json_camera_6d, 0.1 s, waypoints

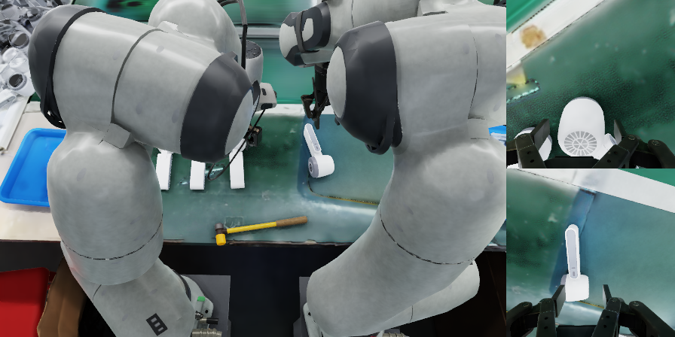R 199 -123 950, 9 72 69, 97 -22 10, 53. L -51 -82 1027, -9 47 88, 85 49 -18, 86. Camera 907, -2 -47 -88
{"right": {"position": [0.199, -0.123, 0.950], "rotation": [-0.217, -0.661, 0.719, 0.972, -0.216, 0.095], "gripper": 0.053}, "left": {"position": [-0.051, -0.082, 1.027], "rotation": [0.520, -0.732, 0.440, 0.850, 0.494, -0.181], "gripper": 0.086}}

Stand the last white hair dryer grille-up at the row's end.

{"right": {"position": [0.170, -0.119, 0.972], "rotation": [-0.199, -0.664, 0.721, 0.979, -0.176, 0.108], "gripper": 0.053}, "left": {"position": [-0.097, -0.097, 0.963], "rotation": [0.512, -0.740, 0.437, 0.854, 0.492, -0.167], "gripper": 0.086}}
